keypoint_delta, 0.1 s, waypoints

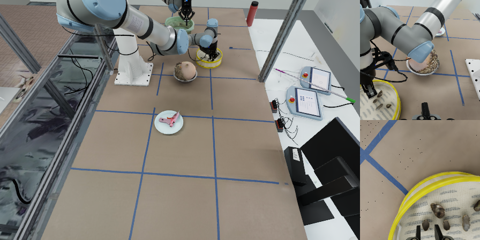R 263 943 1287, 14 98 12, -66 0 75, 26. L 50 717 1407, 1 71 -71, -100 0 -2, 0. Camera 995, 0 82 58, 100 0 0

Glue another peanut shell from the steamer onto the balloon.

R502503498502500497497500504 L500500499499502501499502501
